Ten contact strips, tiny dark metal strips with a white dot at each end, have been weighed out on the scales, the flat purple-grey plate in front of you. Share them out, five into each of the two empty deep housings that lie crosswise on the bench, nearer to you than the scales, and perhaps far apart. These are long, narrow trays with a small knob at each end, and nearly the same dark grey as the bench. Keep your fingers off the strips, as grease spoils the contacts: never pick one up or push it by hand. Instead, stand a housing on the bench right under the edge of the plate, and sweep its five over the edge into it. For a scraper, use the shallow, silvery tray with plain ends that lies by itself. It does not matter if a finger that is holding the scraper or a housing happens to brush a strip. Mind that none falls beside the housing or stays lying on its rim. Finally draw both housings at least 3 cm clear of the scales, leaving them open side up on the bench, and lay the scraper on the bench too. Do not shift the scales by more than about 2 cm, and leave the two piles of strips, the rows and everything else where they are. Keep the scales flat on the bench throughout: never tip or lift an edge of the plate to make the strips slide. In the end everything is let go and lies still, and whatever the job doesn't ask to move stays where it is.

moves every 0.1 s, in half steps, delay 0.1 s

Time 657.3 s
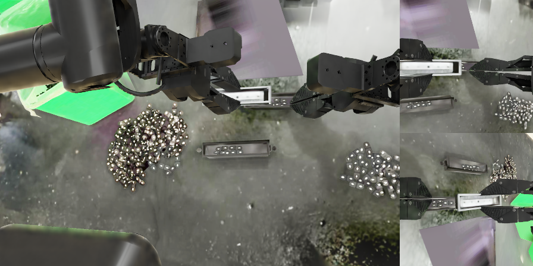C571 R488715304436576504506500600002e569648224 L461703306530595499497499400022e367626291

R502500466 L476500433
R500500476 L487500459
R499500484 L489500457
R499500488 L482500445500502500490e478488493
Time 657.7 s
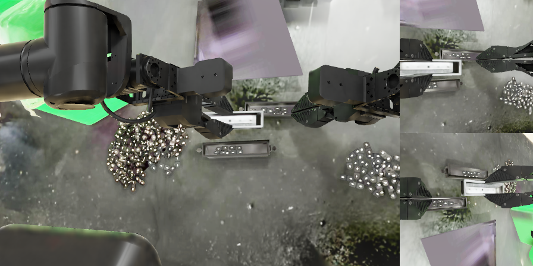C571 R488715300436576504506500600002e571646221 L457704296529596499497499400022e363626289

R499500486 L477502427e473482492
R499500490 L484500463
R499500492 L485500459502504500490
R500500494 L482500445
